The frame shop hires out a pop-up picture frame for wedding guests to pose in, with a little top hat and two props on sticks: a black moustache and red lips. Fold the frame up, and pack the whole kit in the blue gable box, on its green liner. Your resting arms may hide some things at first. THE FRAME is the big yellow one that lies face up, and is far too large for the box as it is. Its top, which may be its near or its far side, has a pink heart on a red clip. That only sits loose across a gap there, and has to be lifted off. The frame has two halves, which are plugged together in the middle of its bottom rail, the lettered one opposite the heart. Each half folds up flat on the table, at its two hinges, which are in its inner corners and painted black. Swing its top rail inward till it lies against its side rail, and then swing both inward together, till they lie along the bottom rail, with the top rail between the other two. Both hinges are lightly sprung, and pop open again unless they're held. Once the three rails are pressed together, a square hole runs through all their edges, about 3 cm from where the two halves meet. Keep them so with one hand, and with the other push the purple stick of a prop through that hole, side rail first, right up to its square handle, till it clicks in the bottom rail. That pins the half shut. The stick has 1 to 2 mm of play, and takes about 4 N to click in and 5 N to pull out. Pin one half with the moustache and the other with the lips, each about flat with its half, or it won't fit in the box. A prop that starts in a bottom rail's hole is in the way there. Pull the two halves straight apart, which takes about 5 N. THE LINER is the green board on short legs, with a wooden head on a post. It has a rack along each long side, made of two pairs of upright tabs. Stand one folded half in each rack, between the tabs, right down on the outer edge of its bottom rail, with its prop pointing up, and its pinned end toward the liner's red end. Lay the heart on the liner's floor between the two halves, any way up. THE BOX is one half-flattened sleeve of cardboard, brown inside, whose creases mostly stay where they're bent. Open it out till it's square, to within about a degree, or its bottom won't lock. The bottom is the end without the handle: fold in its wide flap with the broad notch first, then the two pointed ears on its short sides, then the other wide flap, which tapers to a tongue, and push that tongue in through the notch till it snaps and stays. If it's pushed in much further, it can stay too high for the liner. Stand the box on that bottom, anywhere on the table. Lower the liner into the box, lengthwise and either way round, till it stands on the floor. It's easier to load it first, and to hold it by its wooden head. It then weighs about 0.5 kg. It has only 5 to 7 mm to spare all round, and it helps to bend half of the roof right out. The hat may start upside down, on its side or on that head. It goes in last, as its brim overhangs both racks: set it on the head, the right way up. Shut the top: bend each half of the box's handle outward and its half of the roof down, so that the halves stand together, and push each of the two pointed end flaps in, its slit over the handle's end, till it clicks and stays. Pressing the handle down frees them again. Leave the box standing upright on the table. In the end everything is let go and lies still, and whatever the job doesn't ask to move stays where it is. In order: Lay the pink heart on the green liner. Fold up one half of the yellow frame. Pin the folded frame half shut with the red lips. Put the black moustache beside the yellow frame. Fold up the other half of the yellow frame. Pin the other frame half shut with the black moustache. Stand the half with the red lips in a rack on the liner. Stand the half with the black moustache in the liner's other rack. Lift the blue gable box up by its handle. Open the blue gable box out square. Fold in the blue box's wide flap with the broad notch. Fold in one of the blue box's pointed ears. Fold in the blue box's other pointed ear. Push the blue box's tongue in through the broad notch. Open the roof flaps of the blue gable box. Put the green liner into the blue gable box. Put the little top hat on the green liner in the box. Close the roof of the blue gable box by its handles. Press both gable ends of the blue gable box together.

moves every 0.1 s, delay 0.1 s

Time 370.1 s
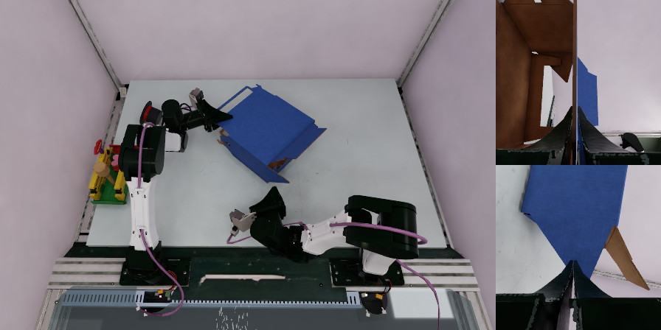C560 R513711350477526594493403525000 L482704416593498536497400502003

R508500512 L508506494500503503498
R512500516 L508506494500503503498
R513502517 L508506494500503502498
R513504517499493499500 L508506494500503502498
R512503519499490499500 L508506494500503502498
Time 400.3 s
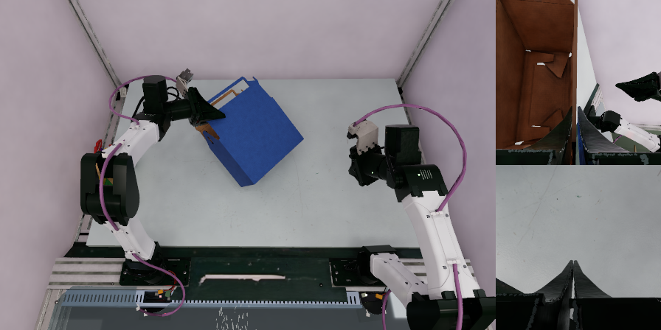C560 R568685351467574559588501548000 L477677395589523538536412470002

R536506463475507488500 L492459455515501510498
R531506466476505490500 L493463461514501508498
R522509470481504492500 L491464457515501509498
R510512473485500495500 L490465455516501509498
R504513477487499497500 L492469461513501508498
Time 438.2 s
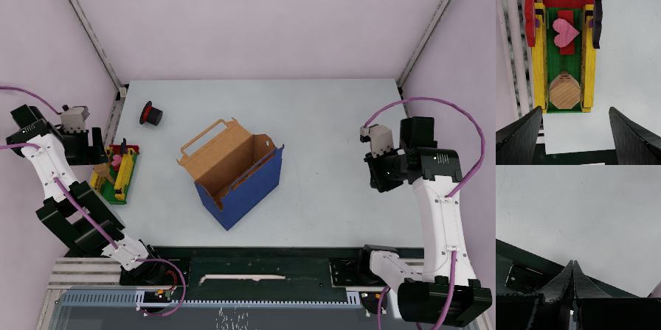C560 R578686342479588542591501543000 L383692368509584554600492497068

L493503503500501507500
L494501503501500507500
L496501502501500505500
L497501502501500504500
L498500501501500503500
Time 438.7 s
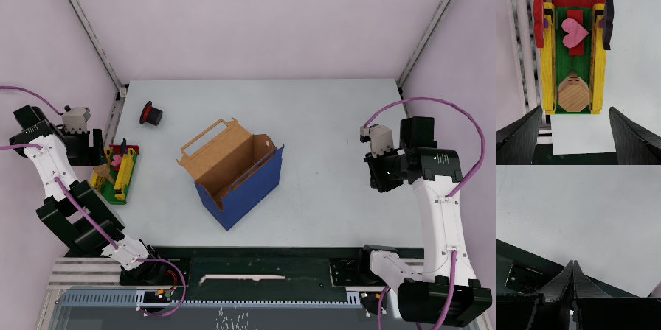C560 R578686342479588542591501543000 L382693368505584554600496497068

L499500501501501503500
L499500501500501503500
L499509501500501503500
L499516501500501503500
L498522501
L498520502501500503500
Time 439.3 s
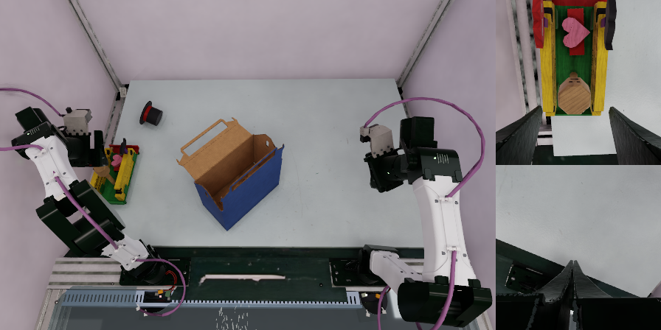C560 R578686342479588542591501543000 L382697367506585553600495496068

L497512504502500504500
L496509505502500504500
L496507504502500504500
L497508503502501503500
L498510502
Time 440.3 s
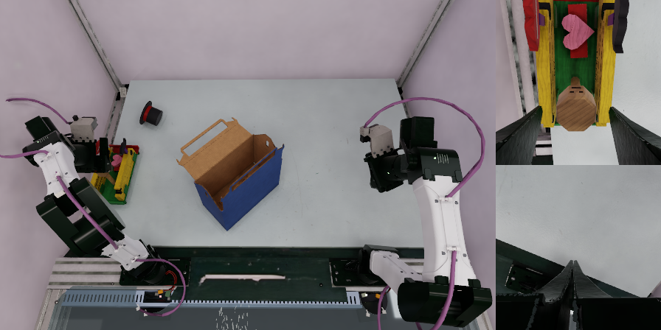C560 R578686342479588542591501543000 L381703368505584554600497496068

L500503502
L500503502
L501503502
L501503501
L501503501
L500503501
L501503501
L501503501
L501503501
L501503501
L501503501
L501503501500501501460
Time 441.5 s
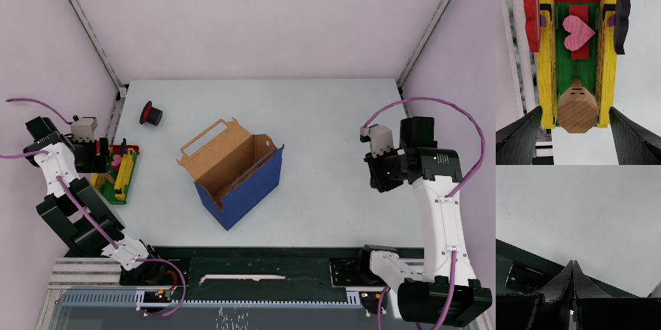C560 R578686342479588542591501543000 L381703368504584554600498496063

L500502501500500501460
L500501501501500501460
L499500501501500502462
L499500501501500502462
L499500501501500501462
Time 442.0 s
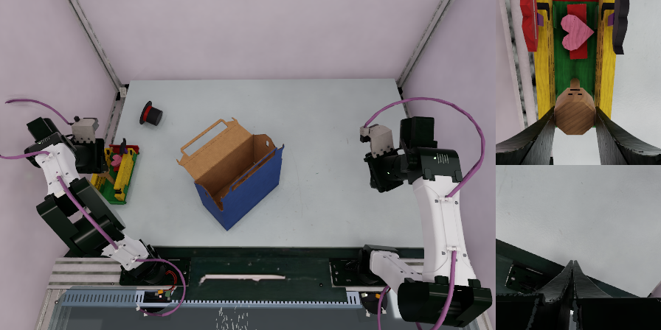C560 R578686342479588542591501543000 L381704368504584554600498495038

L499500501
hold
hold
L499500502
hold
hold
hold
L500500502
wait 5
L499494501
L499487501
L499481501
L499475501
L499469501
L498465503
L497462506503500502490
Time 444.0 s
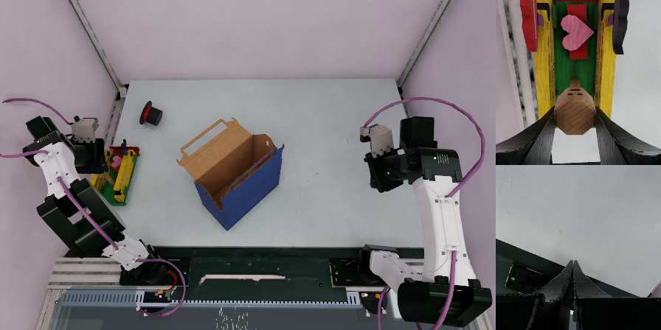C560 R578686342479588542591501543000 L382701367505586552600497496038

L497461508504500502490
L498453507503500502490
L500445506503500501490
L507440507503499501490
L514441507503499500490
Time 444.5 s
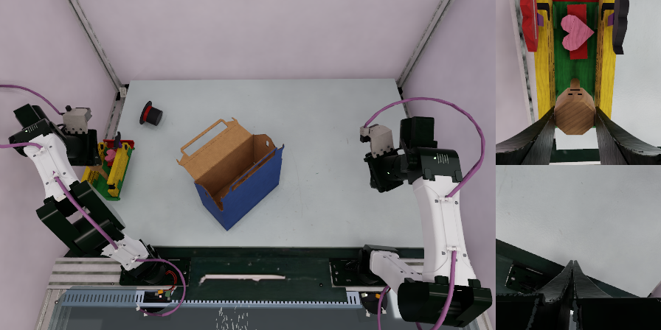C560 R578686342479588542591501543000 L381688368503585553600499496038

L526448506
L533453504501496498490
L537457504501495497490
L537457504501493498490
L536454504503493499490
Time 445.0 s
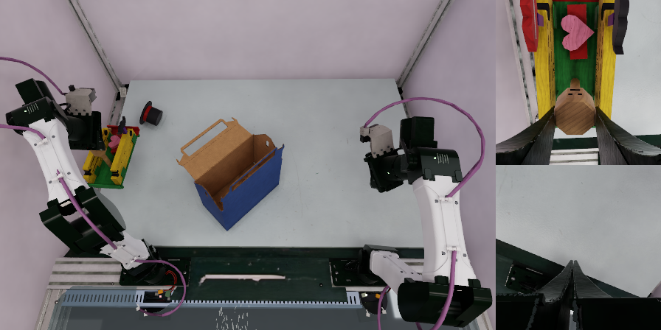C560 R578686342479588542591501543000 L395674371505586551600498494038

L535452505504492500490
L535453505504492500490
L534454504504491500490
L534457504503491499490
L532460505502490499490
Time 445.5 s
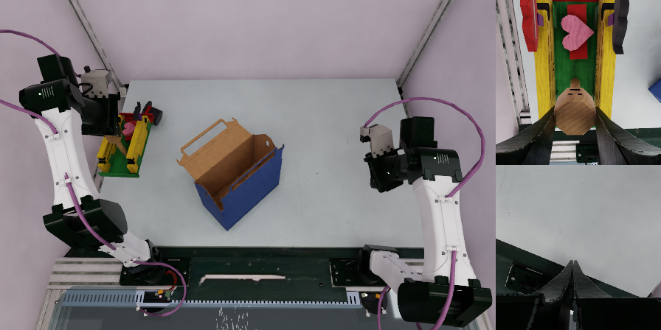C560 R578686342479588542591501543000 L409661373503585553600499495038

L532463505501490499490
L531463505501490499490
L520471502502491499490
L507481498502491500490
L498489495502492500490
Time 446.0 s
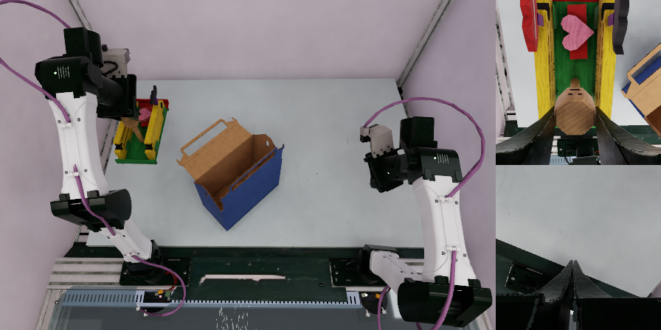C560 R578686342479588542591501543000 L422652376503586552600497498038

L493491496502493501490
L494489499504494501490
L495488502505495501490
L495488502505496501490
L495488502505496501490
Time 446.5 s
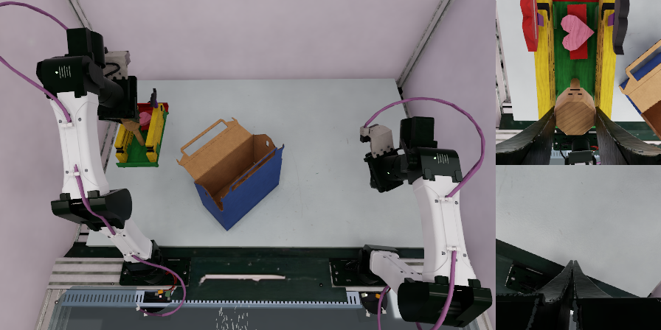C560 R578686342479588542591501543000 L421653375502587550600498500038

L495488503506496501490
L495488503506496501490
L495487503506496501490
L495487503506496501490
L495487503506496501490
L496487503506496500490
L496487503506496500490
L496488503506497500490
L496488503506497501490
L495488503506497501490
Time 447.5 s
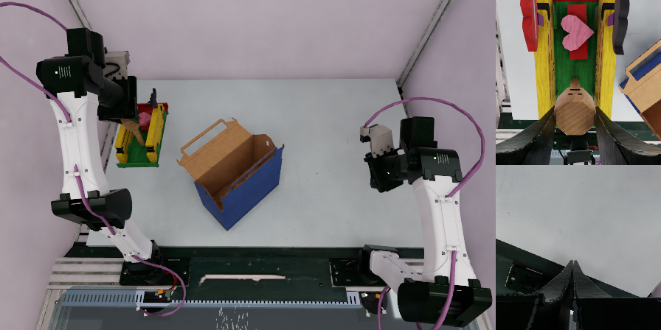C560 R578686342479588542591501543000 L421653375502587550600498501038

L495488503505497501490
L496488503506497501490
L496488503506497501490
L496489503505497501490
L496489503505497501490
L496489503505497501490
L496489503505498500490
L496489503505498500490
L497489503505498500490
L496490503505498501490
L496490503505498501490
L496490503505498501490
L511489503505503501490
L526489502505508500490
L526489502505508500490
L535489501504511499490
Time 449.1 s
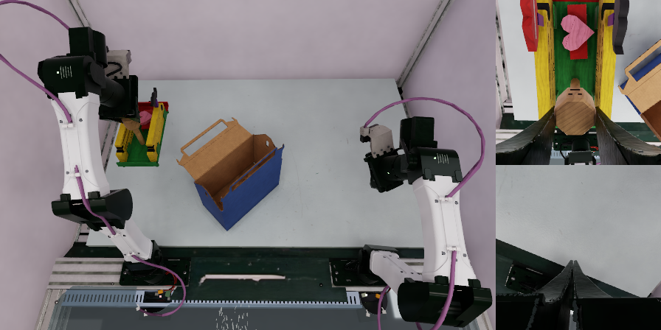C560 R578686342479588542591501543000 L425652375503586550600499496038

L538489500504512499490
L528489500504509499490
L533493498503510499490
L536495497502511499490
L528496498502508499490
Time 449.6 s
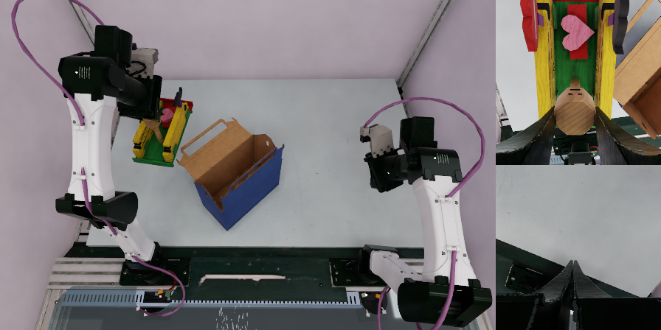C560 R578686342479588542591501543000 L438650374511585551598499481038

L532495495502510499490
L535495494502511499490
L527495496502509499490
L532495493502511499490
L535495491502512499490
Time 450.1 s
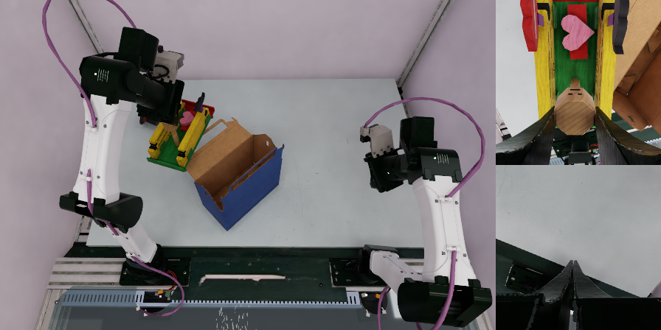C560 R578686342479588542591501543000 L451650371519585549594499466038

L527495493502509499490
L531495490502510499490
L534495488502511498490
L526495491502508498490
L530495488502510498490
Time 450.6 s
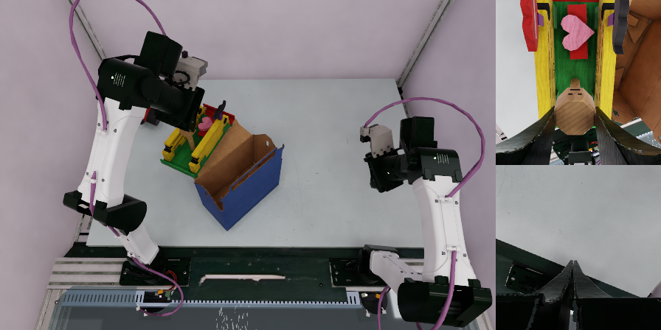C560 R578686342479588542591501543000 L463650366526585545588499452038

L533495484502512498490
L525495488502509498490
L527496486502510498490
L525496486501509498490
L524496486502509498490
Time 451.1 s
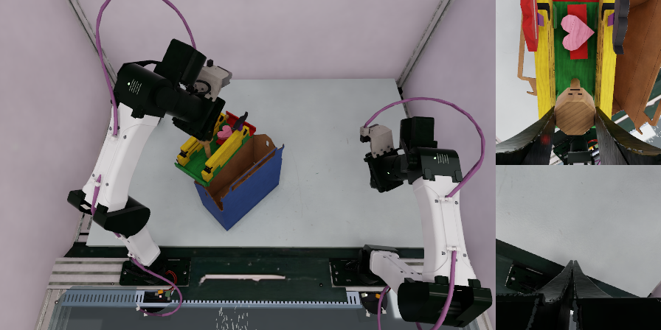C560 R578686342479588542591501543000 L474650359533585540579499439038

L518496491502506498490
L516496492502505498490
L513497494502504498490
L513497494502504498490
L513497494502504498490
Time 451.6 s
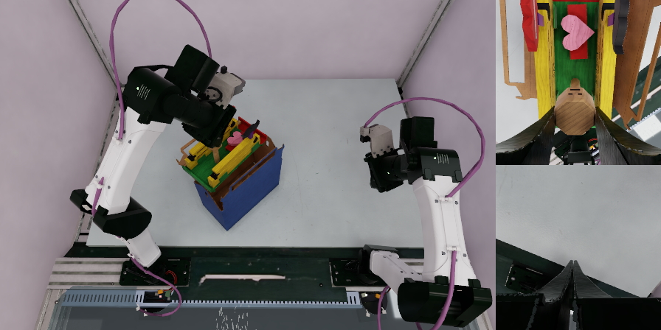C560 R578686342479588542591501543000 L478650356536585538574499433038

L511496496502503498490
L510496497502502498490
L509496498502502498490
L511496497502502498490
L509496498502502498490
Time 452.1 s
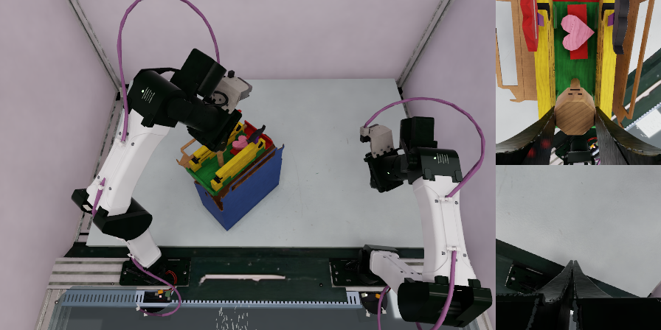C560 R578686342479588542591501542000 L482650353537586536571499430038

L508496499
L507496501
L506496501
L505496502
L505496503
L505496502
L505496502
L505496503
L505496503
L504496503
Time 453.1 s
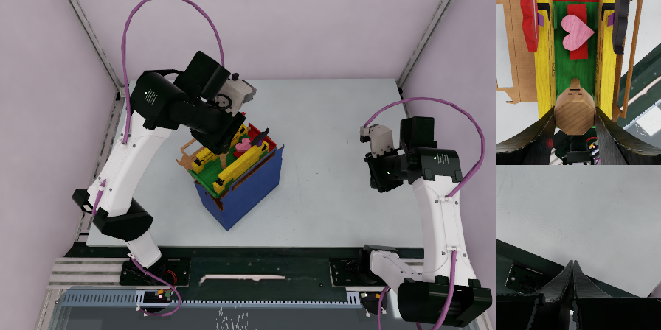C560 R578686342479588542591501542000 L483650352538586535570498429038

L504496503
L504496503
L504496503
L504496503
L504496503
L506497502501501497490
L508497501500501496490
L508497501500501496490
L508497501500501496490
L508497501500501496490
L508497501501501496490
L508497501501501496490
L508497501501501496490
L508496501501501496490
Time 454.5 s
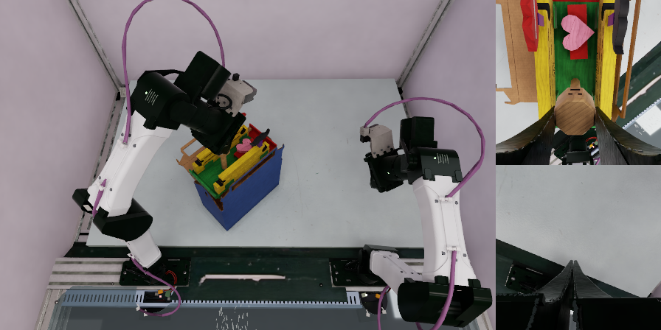C560 R578686342479588542591501542000 L483651352538586535570498428038

L508495501501501496490
L508495501501501496490
L507495501501501496490
L507495501501501496490
L508495501501501496490
L507495501501501496490
L507495501501501496490
L507495501501501496490
L510494502502501495490
L513493503502501494490
L514492504502502493490
L512492504502501493490
L510493503502501494490
L509494503502501495490
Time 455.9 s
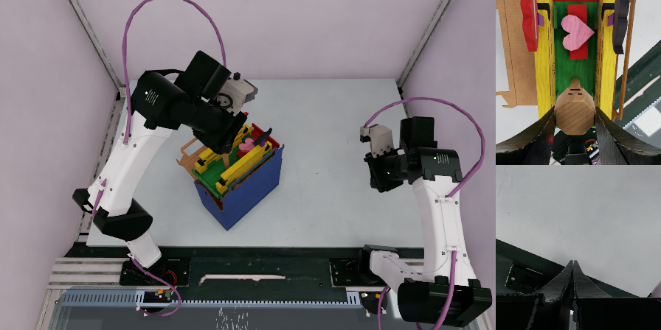C560 R578686342479588542591501542000 L485650352541584534569496428038

L508494503502501496490
L508495502502501496490
L507495502502500496490
L507495502501500496490
L507495502501500496490
L506495501501501497490
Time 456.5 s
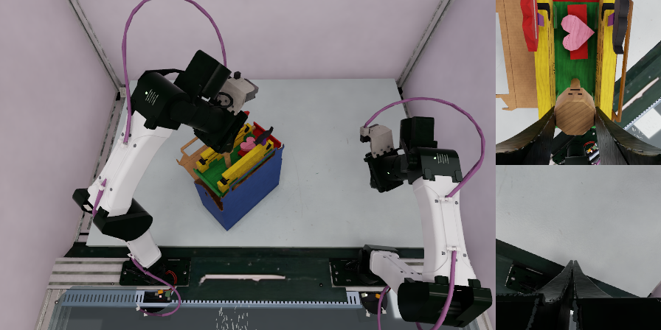C560 R578686342479588542591501542000 L485650352542584535569496428038

L507495501501501497490
L507495501501501497490
L506495501501501497490
L506495501501500497490
L505495501501500497490
L506495501502501496490
L505495501501500497490
L506495501501501497490
L506500500501501497490
L505504501501501497490
L505509500501501497490
L504508499502501496490
L503501498505501494490
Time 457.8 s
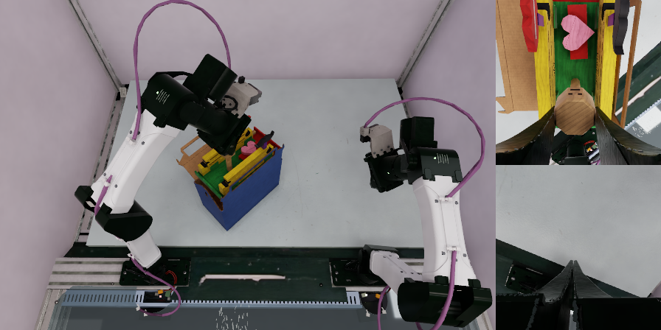C560 R578686342479588542591501542000 L486657353538587531569495428038

L503495498506501492490
L504492498506501492490
L504493499506501493490
L504496499505501494490
L504498499504501494490
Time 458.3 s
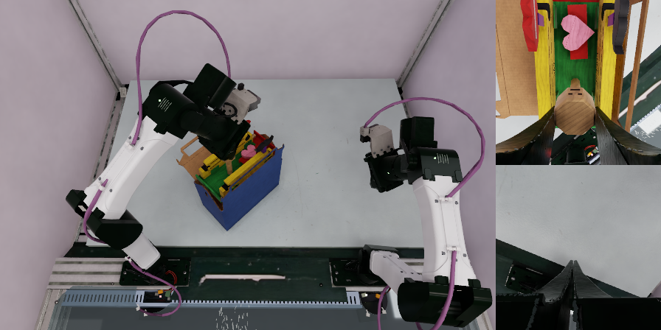C560 R578686342479588542591501542000 L486660353540586533569495428038

L503495499504501494490
L503491499504501494490
L503488498504501494490
L503487498504501494490
L502488497504500495490
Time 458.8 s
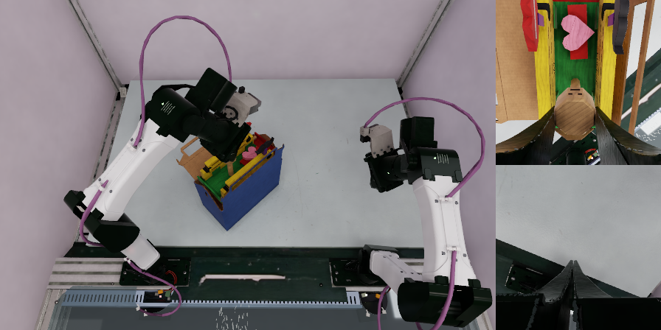C560 R578686342479588542591501542000 L486662353540585533569495428038

L502488497504501495490
L502488497504501495490
L501488497504500495490
L501488497504500495490
L501488497504500495490
L501488498503500495490
L501488498503500495490
L501489498503500496490
L502491498503500496490
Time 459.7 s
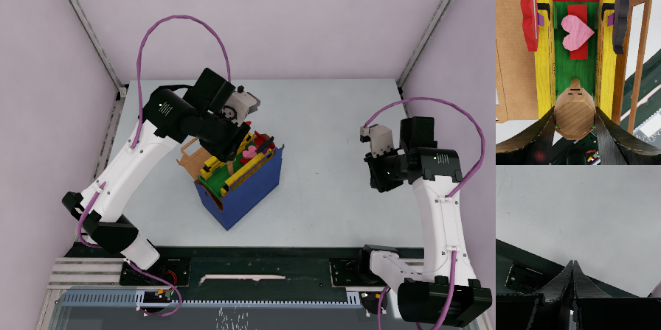C560 R578686342479588542591501542000 L486661353541585534569495428038

L502491498502501496490
L502492499502500496490
L502492499502500496490
L502492498502501496490
L502492498502501496490
L502492498502501496490
L503492498502501496490
L502492498502501497490
L502493498502500497490
L502494499502500497490
L502494499502500498490
L502494500
L502495500
L501495500
L501495501
L501495501
L501495501
L501495500
L501495500
L501495501
L500501501
L500507500
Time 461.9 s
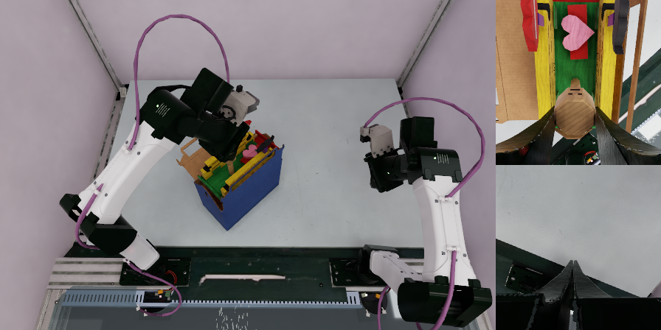C560 R578686342479588542591501542000 L486660353543584535569495428038

L500513500
L500515500
L501515502502499498490
L503515504503499497490
L503514504503500497490
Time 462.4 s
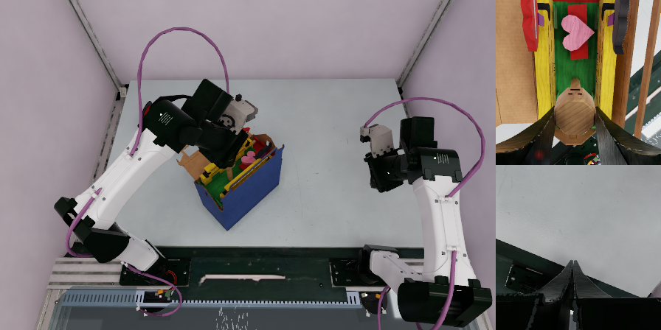C560 R578686342479588542591501542000 L485668351542584534569495428038

L503514504503500497490
L504518504503500497490
L504524504503500498490
L504528504503500498490
L505529505503500498490
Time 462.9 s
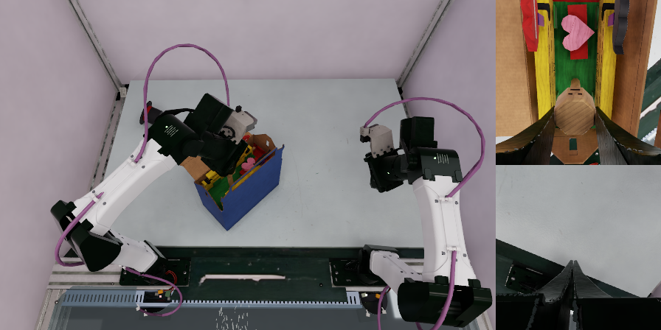C560 R578686342479588542591501542000 L484678351542584534569495428038

L505529506503500497490
L506528507504500497490
L506528507504500497490
L507527506504500497490
L506525507504500497490
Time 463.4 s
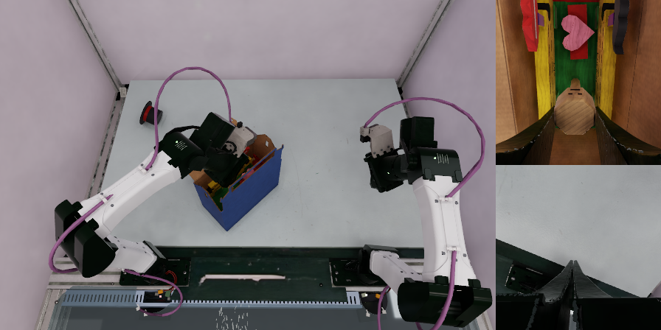C560 R578686342479588542591501542000 L484692350542585533569495428038

L506522507504500497490
L505517507504500497490
L506508507504500497490
L505505506504500497490
L505503506503500497490
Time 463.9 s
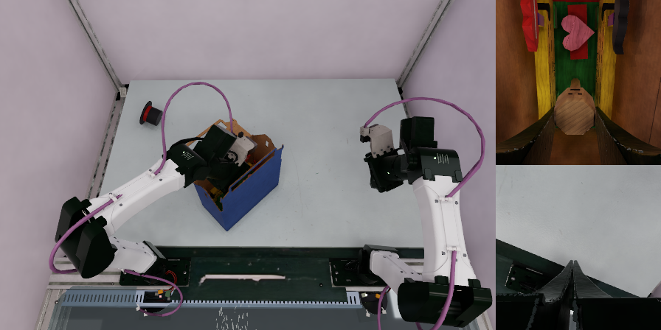C560 R578686342479588542591501542000 L485700351542584534569495428038

L504506505503500498490
L502507503
L502509502
L502512502
L502513502
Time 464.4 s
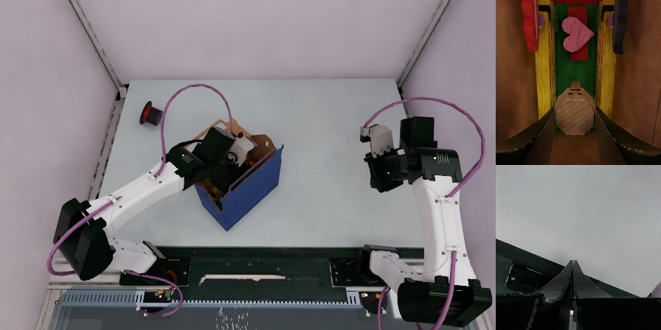C560 R578686342479588542591501542000 L485701352544582537569495428038

L501514502
L501515501
L500515500
L500515499497500502490
L499515499497500503490
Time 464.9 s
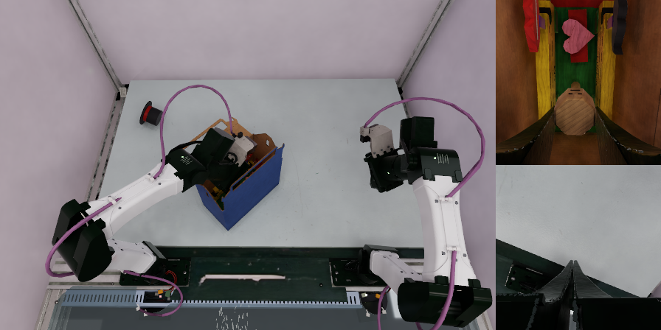C560 R578686342479588542591501542000 L486701353546580538569495428038

L498515499497500503490
L499515498497500503490
L499515498497500503490
L499515498497500503490
L498515498497500503490
L498515499497500503490
L498515498497500503490
L498515498497500503490
L498515497497500503490
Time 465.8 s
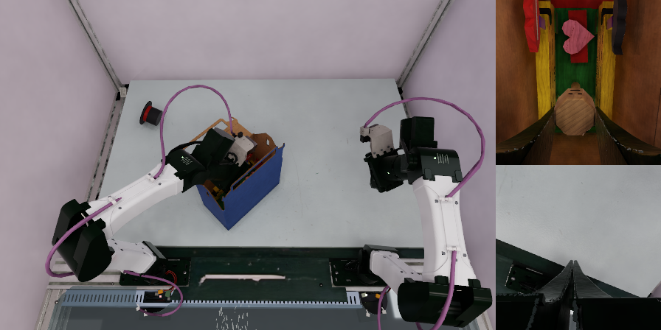C560 R578686342479588542591501542000 L486701353546580539569495428038

L498515497496500503490
L498515497496500503490
L498515497496500503490
L498515497496500503514
L498515497496500503515
L498515497496500503514
